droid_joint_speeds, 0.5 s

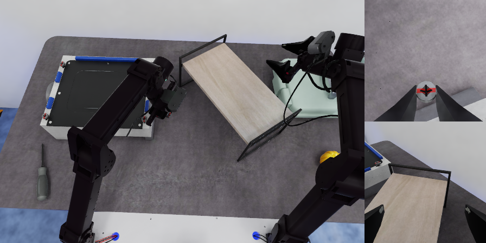R joints -15 109 107 -36 -57 -34, 507 -291 307, 62 70 -35, 74 -67 -3, 88. L joints -27 131 128 -79 14 91, 404 48 119, 0 -26 -97, -87 47 -12, 19. Camera -6 6 861, 45 -1 -89, 0 -100 1

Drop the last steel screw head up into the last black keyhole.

[0.00, 0.00, 0.00, 0.00, 0.00, 0.00, 0.00, 0.57, 0.30, 0.61, -0.19, 0.95, -0.30, 1.00]
